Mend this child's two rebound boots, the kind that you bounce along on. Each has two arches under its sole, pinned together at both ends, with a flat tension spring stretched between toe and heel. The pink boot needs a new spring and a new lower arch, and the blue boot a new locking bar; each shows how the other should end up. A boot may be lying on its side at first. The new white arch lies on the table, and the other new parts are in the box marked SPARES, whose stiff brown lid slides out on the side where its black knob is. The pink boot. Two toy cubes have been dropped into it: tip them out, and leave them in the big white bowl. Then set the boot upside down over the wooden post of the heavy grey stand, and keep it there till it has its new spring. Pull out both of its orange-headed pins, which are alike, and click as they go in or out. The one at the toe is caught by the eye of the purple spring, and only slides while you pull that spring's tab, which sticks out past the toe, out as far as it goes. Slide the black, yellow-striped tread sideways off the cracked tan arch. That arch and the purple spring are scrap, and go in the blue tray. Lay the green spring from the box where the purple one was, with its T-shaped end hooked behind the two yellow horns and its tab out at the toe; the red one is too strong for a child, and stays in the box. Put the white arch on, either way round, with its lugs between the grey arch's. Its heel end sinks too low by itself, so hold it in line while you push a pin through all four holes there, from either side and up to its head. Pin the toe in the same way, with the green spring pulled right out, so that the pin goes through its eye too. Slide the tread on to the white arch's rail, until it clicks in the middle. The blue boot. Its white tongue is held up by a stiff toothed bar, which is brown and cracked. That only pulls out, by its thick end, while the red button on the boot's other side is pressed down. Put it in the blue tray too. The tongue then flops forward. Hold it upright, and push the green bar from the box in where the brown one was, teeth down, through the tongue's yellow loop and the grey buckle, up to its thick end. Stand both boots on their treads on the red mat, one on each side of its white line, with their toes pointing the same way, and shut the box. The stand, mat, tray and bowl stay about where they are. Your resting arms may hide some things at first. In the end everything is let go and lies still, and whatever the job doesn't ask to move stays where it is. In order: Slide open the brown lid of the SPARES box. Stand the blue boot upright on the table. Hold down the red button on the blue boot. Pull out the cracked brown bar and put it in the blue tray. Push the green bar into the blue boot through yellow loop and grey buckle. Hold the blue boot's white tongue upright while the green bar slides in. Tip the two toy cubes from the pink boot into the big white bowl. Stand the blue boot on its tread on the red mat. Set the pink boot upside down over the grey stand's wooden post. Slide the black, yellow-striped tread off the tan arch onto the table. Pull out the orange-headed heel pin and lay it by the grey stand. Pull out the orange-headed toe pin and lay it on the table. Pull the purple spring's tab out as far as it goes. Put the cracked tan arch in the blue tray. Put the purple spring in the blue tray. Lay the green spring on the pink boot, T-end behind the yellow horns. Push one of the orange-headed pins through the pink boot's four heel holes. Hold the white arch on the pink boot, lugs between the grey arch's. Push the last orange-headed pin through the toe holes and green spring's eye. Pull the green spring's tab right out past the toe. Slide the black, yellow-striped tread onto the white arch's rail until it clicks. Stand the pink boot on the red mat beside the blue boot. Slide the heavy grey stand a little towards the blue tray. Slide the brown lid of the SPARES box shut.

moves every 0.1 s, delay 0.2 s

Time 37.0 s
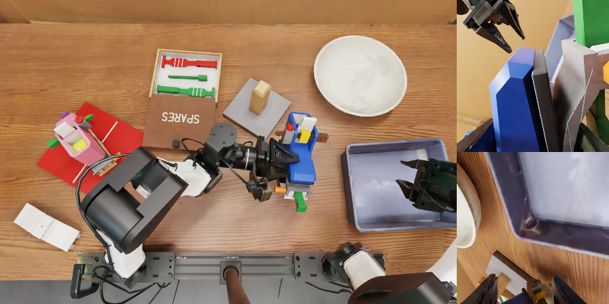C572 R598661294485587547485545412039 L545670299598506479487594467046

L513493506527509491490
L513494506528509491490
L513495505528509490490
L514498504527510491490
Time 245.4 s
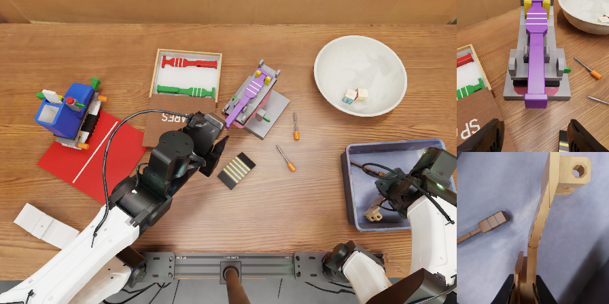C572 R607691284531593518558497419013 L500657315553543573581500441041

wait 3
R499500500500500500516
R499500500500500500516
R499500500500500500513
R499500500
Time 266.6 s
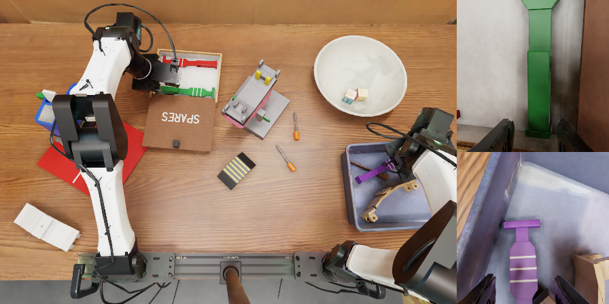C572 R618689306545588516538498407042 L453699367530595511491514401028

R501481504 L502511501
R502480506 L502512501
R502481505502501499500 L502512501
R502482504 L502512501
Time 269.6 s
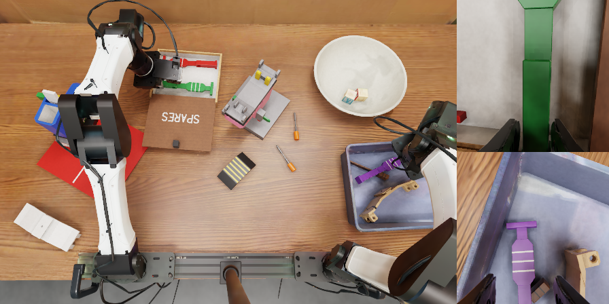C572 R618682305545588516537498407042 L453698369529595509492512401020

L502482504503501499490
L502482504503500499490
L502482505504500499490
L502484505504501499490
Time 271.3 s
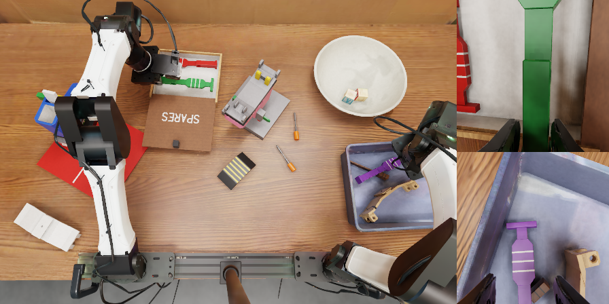C572 R618682305545588516537498407042 L453693369529595511492514401020

hold
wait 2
L502500495500498500490
L504500489499496500490
L507491487502494500490
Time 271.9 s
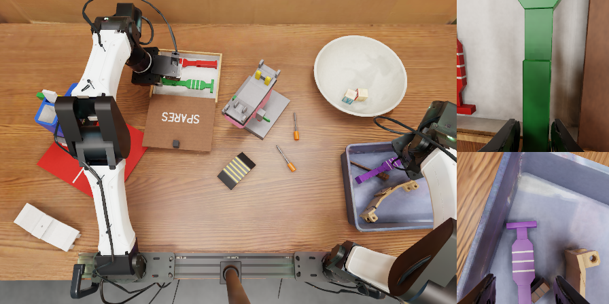C572 R618682305545588516537498407042 L453694368529595510492513401020

L508481490505492501490
L510471490508489501490
L512468489508486502490
L514468485507483501490
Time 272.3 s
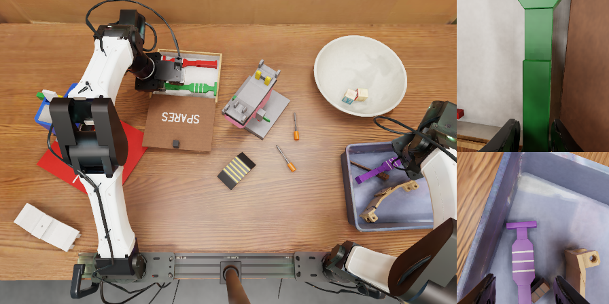C572 R618682305545588516537498407042 L457692364530594514498515401020

L516469484507482500490
L515472483506481499490
L515474483505480499490
L514476484503480498490
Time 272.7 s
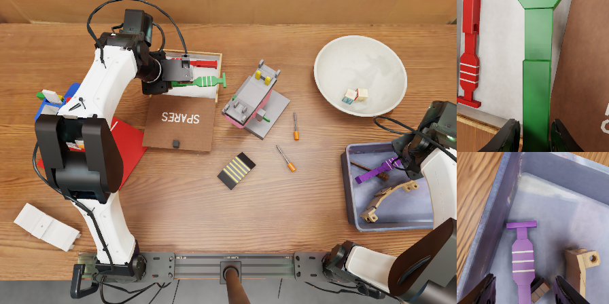C572 R618682305545588516537498407042 L464681359529592527511525404020

L514477485503480498490
L514478486503481497490
L514479485503480497490
L515480485502480497490
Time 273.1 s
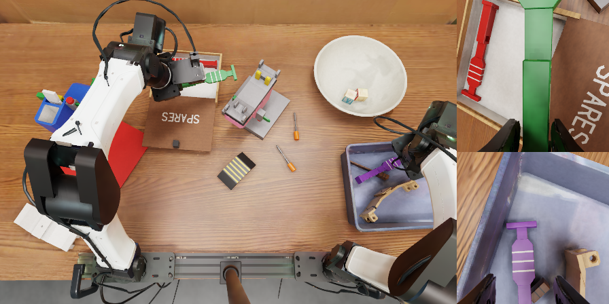C572 R618682305545588516537498407042 L471672352527590535527528408020

L515481485501480497490
L515482484500480496490
L514484482499480496490
L516479484500479495490
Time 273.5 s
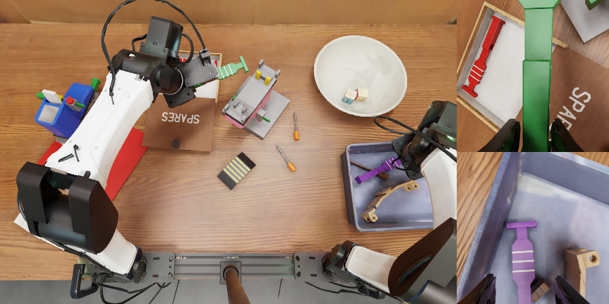C572 R618682305545588516537498407042 L480665346526587542542529414020

L518474488501479495490
L518475488500479495490
L518474489501479495490
L520480491499478496490
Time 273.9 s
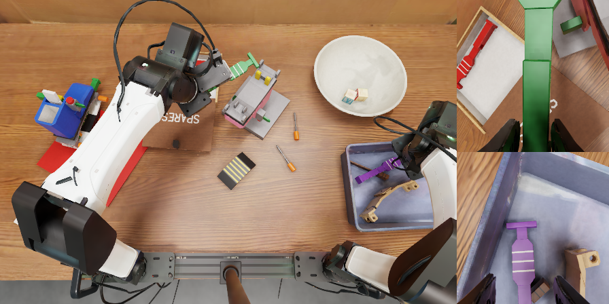C572 R618682305545588516537498407042 L488659338525587542556523420020

L522487491497478497490
L523490492496478499490
L522496493496478501490
L514501501497482502490
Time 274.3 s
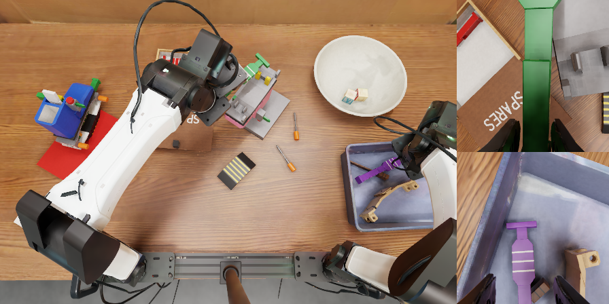C572 R618682305545588516537498407042 L497654330522589541569515429020

L510507502497485504490
L508508502496488506490
L509509501496490507490
L509509503497492506490
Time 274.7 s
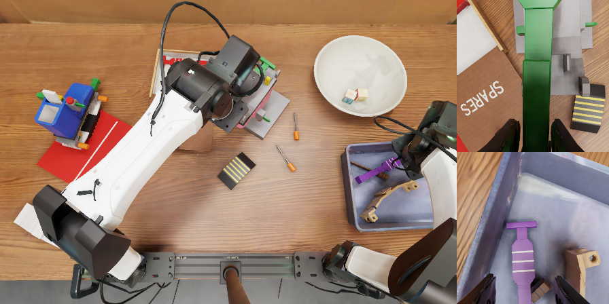C572 R618682305545588516537498407042 L504654325516592537578511438020

L505507506499493505490
L499505507500495505490
L496505506501497505490
L495505504502499505490
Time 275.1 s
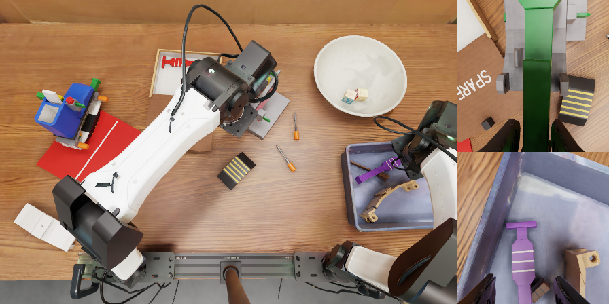C572 R618682305545588516537498407042 L507656322512594532581510442020

L495506504502499505490
L496503506504499503490
L497500509506499501490
L496498508506499501490
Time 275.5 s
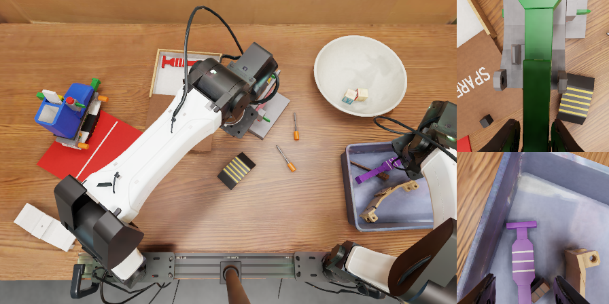C572 R618682305545588516537498407042 L507656321511594531581510442020

L494497506504499502490
L494497506503499503490
L494499506503499503490
L494499506503499503490
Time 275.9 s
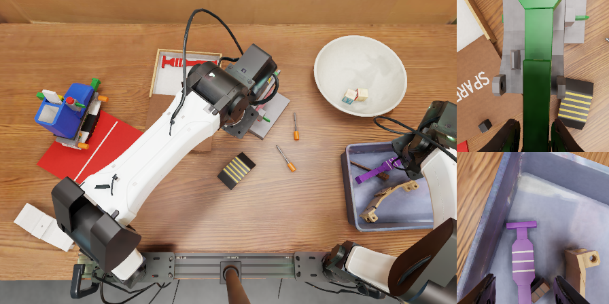C572 R618682305545588516537498407042 L508656322513593533581509443020

L494499506503499504490
L495499506503499503490
L496499505502499502490
L498500503
L500500502
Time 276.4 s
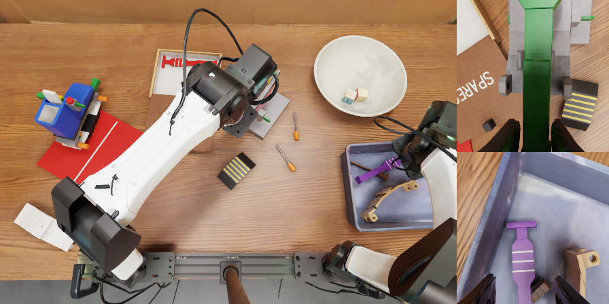C572 R618682305545588516537498407042 L507656322511593535582512443020

hold
hold
hold
L498505503
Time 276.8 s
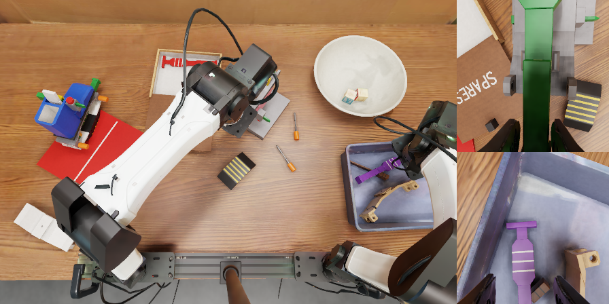C572 R618682305545588516537498407042 L506656323510593536582513444020

L495508504500499500490
L494510502
L492512499
L494511500
L495511499
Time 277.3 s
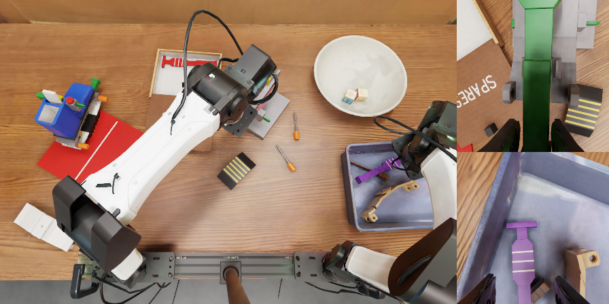C572 R618682305545588516537498407042 L507658324510592537582513444020

L497510498
L498510497
L498508497
L498506497
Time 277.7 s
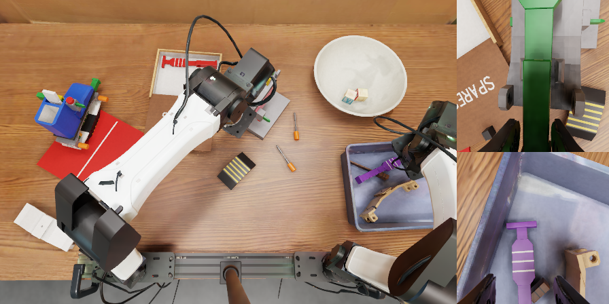C572 R618682305545588516537498407042 L506661324510592537582513444020

L498503497
L498503497
L498503497
L498503497
L498501498
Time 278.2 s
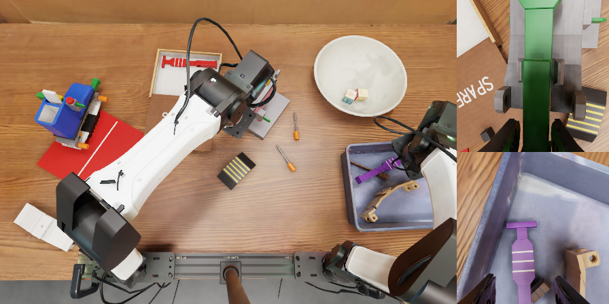C572 R618682305545588516537498407042 L506662324510593536582513444020

L499500498
hold
hold
hold
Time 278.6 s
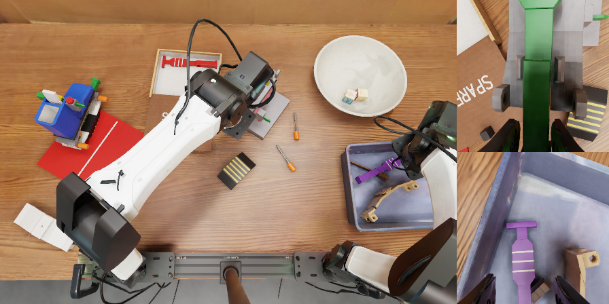C572 R618682305545588516537498407042 L506662324510593536582513444020

hold
L500500500500501500514
L500500500500501500509
L500500500500501500507
hold
